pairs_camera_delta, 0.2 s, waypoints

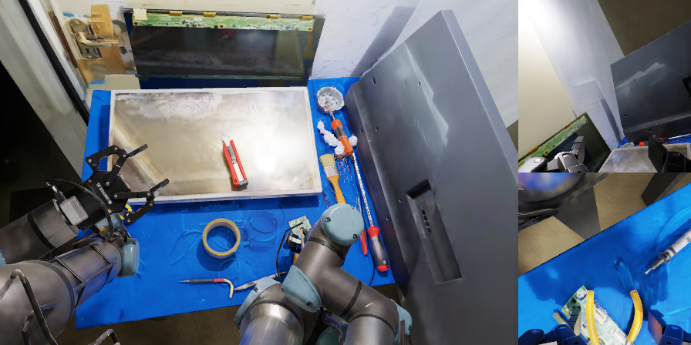R 121 213 975, -10 39 91, -93 -37 5, 74. L -195 -15 723, 79 -52 32, 50 85 16, 70. Camera 975, 10 -40 -91

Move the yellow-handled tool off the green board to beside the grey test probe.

R: grip=-22 | L: position x=+0 y=+0 z=+0 rotation rx=+0.0 ry=+0.1 rz=-0.1 grip=+1
